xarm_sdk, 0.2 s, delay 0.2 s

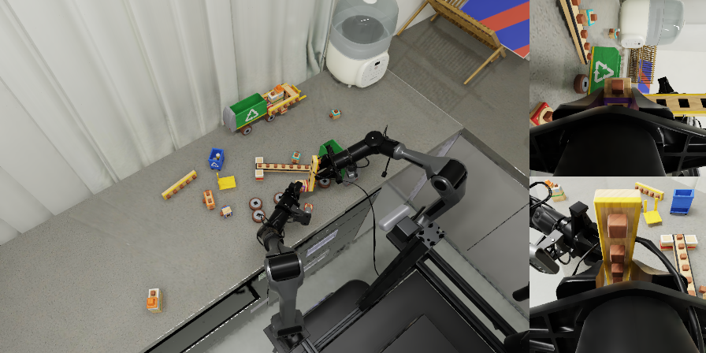R 326 -69 191, 35 79 -51, 87 -48 -14, 31. L 342 -3 130, 39 -90 -18, 9 -16 98, 31. Camera -135 486 1302, 43 -30 -85, -58 -81 0
right.set_servo_cartesian([325.7, -69.3, 191.2, -164.2, -58.3, 47.5])
right.set_gripper_position(308)
left.set_servo_cartesian([342.4, -3.4, 129.8, 100.5, 1.2, 23.4])
left.set_gripper_position(309)

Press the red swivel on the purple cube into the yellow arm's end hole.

right.set_servo_cartesian([323.3, -72.8, 183.7, -164.6, -56.7, 48.1])
right.set_gripper_position(0)
left.set_servo_cartesian([353.7, 5.1, 131.9, 99.8, 1.1, 25.6])
left.set_gripper_position(0)
